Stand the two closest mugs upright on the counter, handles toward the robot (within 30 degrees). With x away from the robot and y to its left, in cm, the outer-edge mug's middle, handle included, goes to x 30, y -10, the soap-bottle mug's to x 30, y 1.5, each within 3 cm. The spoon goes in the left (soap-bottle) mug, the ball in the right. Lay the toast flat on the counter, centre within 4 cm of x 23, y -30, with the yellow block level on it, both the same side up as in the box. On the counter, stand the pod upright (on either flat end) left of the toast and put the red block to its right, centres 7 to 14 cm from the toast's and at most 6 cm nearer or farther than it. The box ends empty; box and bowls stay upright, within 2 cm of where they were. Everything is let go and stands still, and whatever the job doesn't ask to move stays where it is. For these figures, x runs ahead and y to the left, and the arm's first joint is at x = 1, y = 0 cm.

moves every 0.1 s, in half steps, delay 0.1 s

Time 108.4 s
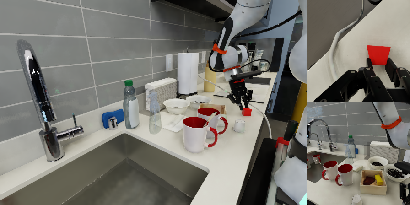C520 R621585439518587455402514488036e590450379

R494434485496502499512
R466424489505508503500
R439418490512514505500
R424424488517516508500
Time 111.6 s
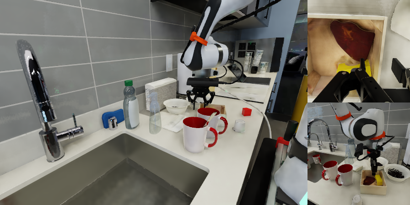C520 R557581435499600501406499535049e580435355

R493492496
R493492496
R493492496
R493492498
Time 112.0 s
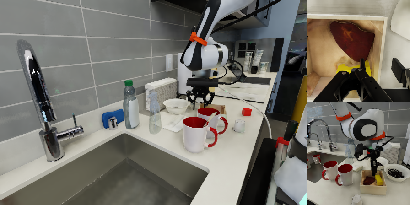C520 R557581435499600501406498535049e579435355

R498492499
R500492500
R502492499
R502492499
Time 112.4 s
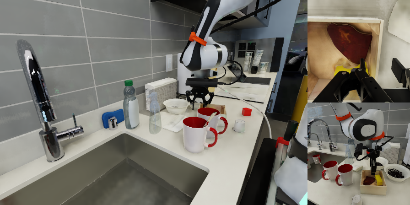C520 R556581435498600501407498535049e579435355

R502494499
R501496498
hold
hold
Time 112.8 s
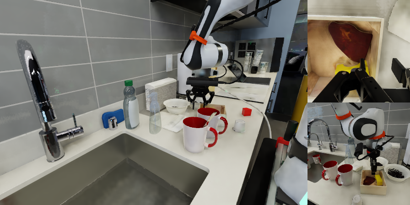C520 R556580435498600501406498535049e580435354

hold
hold
hold
hold
R495514504500500500482
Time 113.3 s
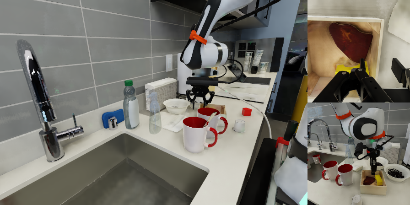C520 R556580434498600501406498535049e580435354

R489524505502500499482
R487526506502498499486
R490532507502498499495
R491536511
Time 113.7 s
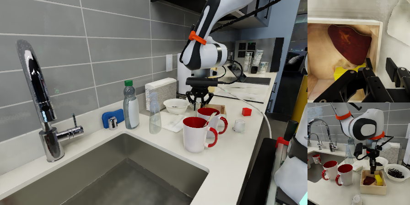C520 R555582433498600499406498534031e579435355

R494532514
R492530517
R492530517
R492528517
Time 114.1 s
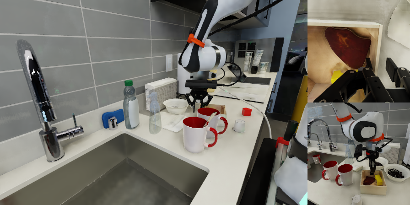C520 R554584433498600499406498534031e578436357

R492530517
R495530514
R497530511
R498526509
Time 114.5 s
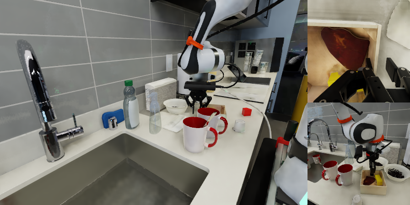C520 R554586434498600499406498534031e577437358

R499520511
R499516511
R499514511
R499514511
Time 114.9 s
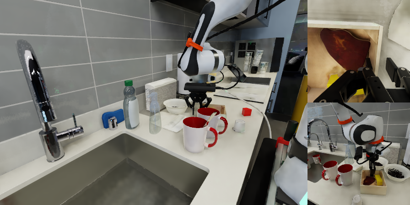C520 R554587434498600499406499534031e577438359

R499514511
R498514509
R499510504
R499506502
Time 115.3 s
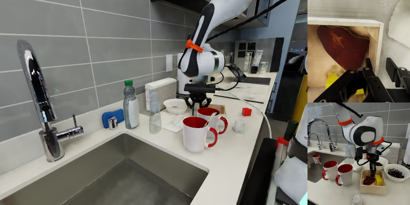C520 R554589435498600501406498534031e576438360

hold
hold
R498496501
R498496501
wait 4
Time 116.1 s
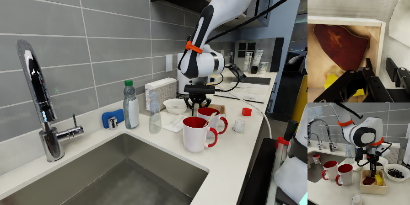C520 R553589435498600501406497534031e576439361

hold
R506498498498502501507
R512500499498502501507
R517500495498502501505
R523500494
R529500492
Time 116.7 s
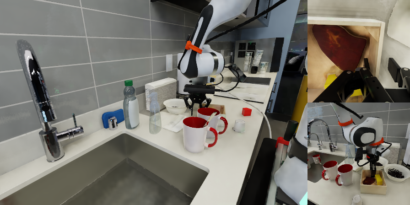C520 R554589435497600501406497534038e576439361

R533500491
R530500490
R526500489
R520500488
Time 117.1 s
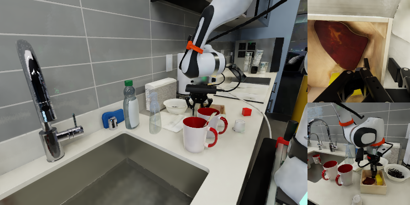C520 R556589436497600501406497534038e577439361

R518498489
R514498490
R509496493
R503494497
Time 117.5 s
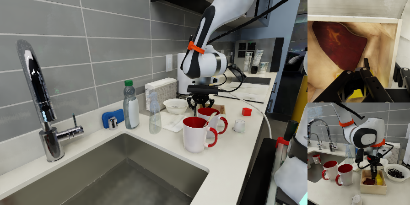C520 R558590434498600500406498535038e577438361

R499494498
hold
hold
hold
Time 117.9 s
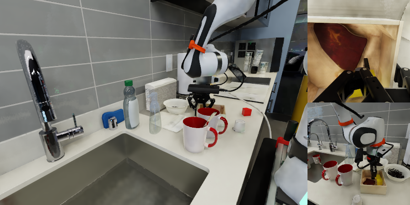C520 R558589434497600500406497535038e578438360

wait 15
R498496494498494499500
R495490489494490500500
R486484481494478500500
R479480475494470502500
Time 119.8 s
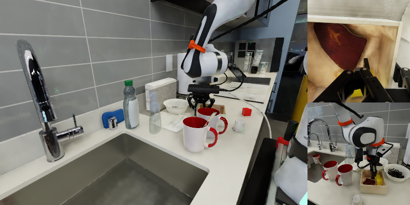C520 R557589433498600500405498531038e577438360

R476478467494462502500
R476478459493456504500
R484480450493452504500
R489482447493448504500
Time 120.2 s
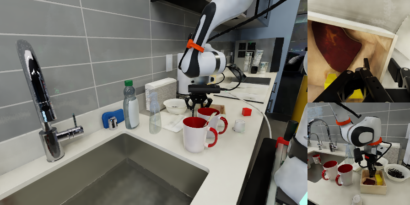C520 R553588430497600499401497510038e577437358

R496482447493448504500
R498480449493446504500
R504482453493448504500
R506482455491450505500
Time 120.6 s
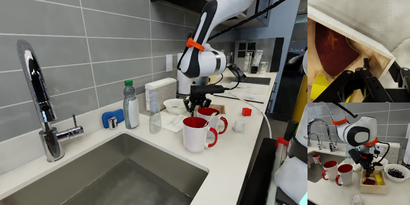C520 R551588424497600496402496483038e578436357

R508484461491456505500
R507486467492458502500
R507488471492462502500
R507490471492462502500
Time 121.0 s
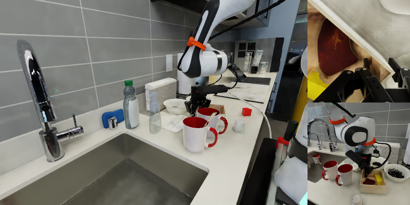C520 R550589421497600494408495462038e579435355

R506494478494474502500
R508498483496484501500
R508500490496492501500
R507498494
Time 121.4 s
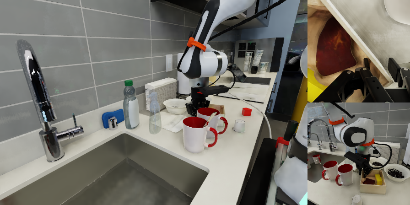C520 R550589419497600492412494452038e579435355

R507498496
R505496496
R505496496
R505496496
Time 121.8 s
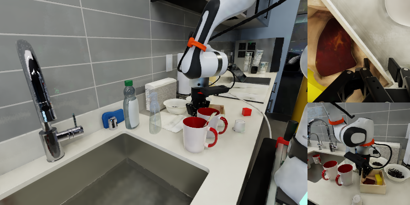C520 R550589418497600492413494452038e579435355

R505496496
R505496496
R505496496
R503496495
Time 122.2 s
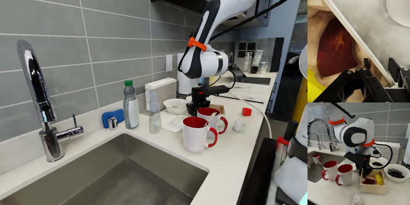C520 R551589418497600491413493451038e579435356

R501496496
R499496498
R498496499
R498496501
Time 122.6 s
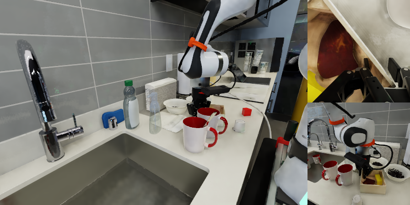C520 R551589418497600491413493451038e580435356

R498496501
R498496501
hold
hold
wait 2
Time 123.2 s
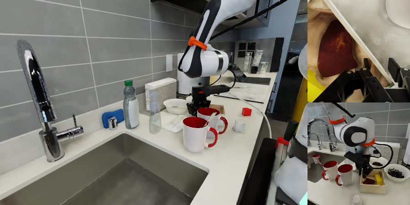C520 R551589418497600491413493451038e580435355

hold
R503504503500502500530
R506506507502502501530
R507506504500502500527
R507506502500500500517
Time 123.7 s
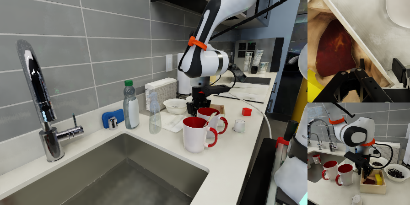C520 R551589418497600491413493451059e580435355

R505496495498500501508
R503484487496500499500
R503452489
R501422496
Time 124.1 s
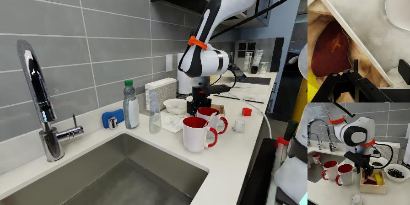C520 R552588417497599489413492451068e581434353

R519400503495504495500
R538388508487506489500
R564410513478510481500
R583436523472514474500
